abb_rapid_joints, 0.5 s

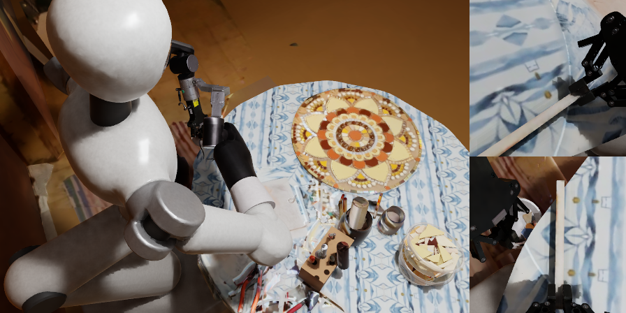R joints 46 12 -85 -94 83 51 -45, 313 142 34, 27 39 -88, 83 -55 1, 8. L joints -29 60 62 -82 -33 24 -57, 292 233 -13, -12 -61 -79, -84 -36 40, 5. Camera -46 -569 1208, 27 46 -85, 86 -51 0
T_ROB_R: MoveAbsJ [46.2,11.5,-84.9,-94.2,83.5,51.1,-44.5], vmax, fine, tool0;
T_ROB_R: g_MoveTo 7.6;
T_ROB_L: MoveAbsJ [-28.9,60.3,62.2,-82.0,-33.1,23.7,-57.4], vmax, fine, tool0;
T_ROB_L: g_MoveTo 4.5;

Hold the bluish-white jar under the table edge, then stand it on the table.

T_ROB_R: MoveAbsJ [50.1,22.8,-86.6,-100.5,82.5,49.4,-37.3], vmax, fine, tool0;
T_ROB_R: g_MoveTo 0.0;
T_ROB_L: MoveAbsJ [-28.2,65.6,61.2,-85.8,-34.8,23.2,-58.8], vmax, fine, tool0;
T_ROB_L: g_MoveTo 0.0;
